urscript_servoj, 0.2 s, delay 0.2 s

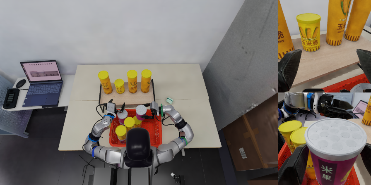R joints -54 -63 19 -15 70 35 51, 268 -24 253, 5 98 -21, 100 -6 0, 67. L joints -31 58 8 -37 -90 49 29, 344 132 245, 92 -36 -15, -36 -93 2, 81. Camera -129 11 1174, 50 -2 -86, -3 -100 1
servoj([-0.9351, -1.1032, 0.3403, -0.2645, 1.2228, 0.6079, 0.8921]) # right
rq_move(46) # right
servoj([-0.5443, 1.0142, 0.1461, -0.6484, -1.5657, 0.8557, 0.5081]) # left
rq_move(2) # left

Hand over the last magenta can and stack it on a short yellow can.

servoj([-0.8661, -1.0889, 0.3467, -0.2934, 1.1794, 0.5556, 0.8880]) # right
rq_move(87) # right
servoj([-0.6484, 0.9756, 0.0201, -0.5417, -1.4816, 0.8595, 0.5796]) # left
rq_move(0) # left
